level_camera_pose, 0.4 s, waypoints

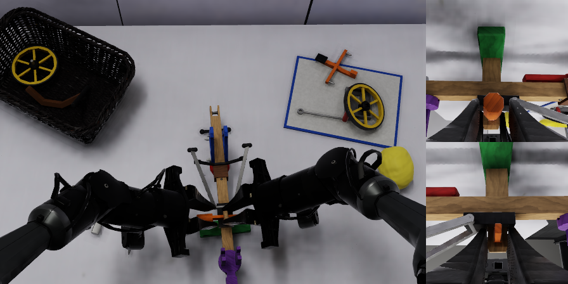R 32 846 240, -70 71 -8, 11 0 -99, 16. L -11 848 237, 67 74 7, -11 0 99, 24. Camera 931, 0 92 40, 100 0 0
R508712310430571492511500401016 L497712309567574507489500599024

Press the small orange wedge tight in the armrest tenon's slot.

R508712310430571492510499401000 L498711309568573507490500600024
